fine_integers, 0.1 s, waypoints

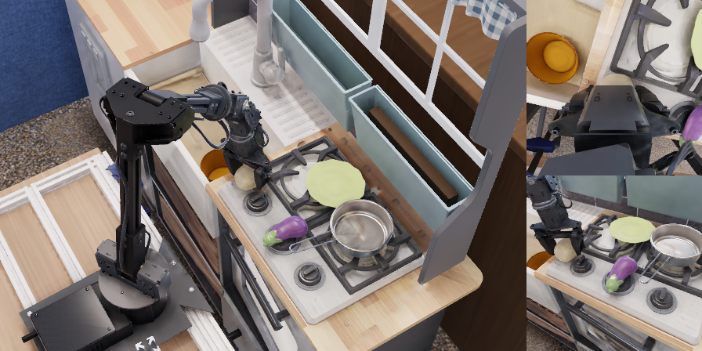R 256 112 25, 6 -12 -99, 33 -94 13, 52. Camera -148 -586 1102, 31 51 -80, 85 -53 0
25640,11165,2500,29711,5043,590,5151

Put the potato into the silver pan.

25617,11143,2289,29720,5013,402,5248
